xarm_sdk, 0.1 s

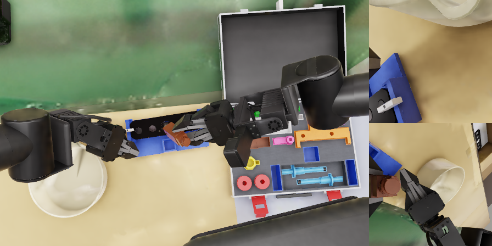R 285 32 150, 5 87 -49, 77 28 58, 26. L 279 166 50, -28 -41 -87, 83 -55 -1, 0. Camera 190 50 904, 15 -3 -99, -22 -98 0
right.set_servo_cartesian([285.3, 32.3, 150.0, 130.4, -40.6, 147.7])
right.set_gripper_position(207)
left.set_servo_cartesian([278.9, 165.6, 50.5, -179.3, 30.1, 56.7])
left.set_gripper_position(0)

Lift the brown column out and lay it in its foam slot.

right.set_servo_cartesian([285.2, 19.4, 157.2, 122.7, -34.3, 156.4])
right.set_gripper_position(0)
left.set_servo_cartesian([279.5, 164.8, 50.4, -179.4, 30.1, 56.8])
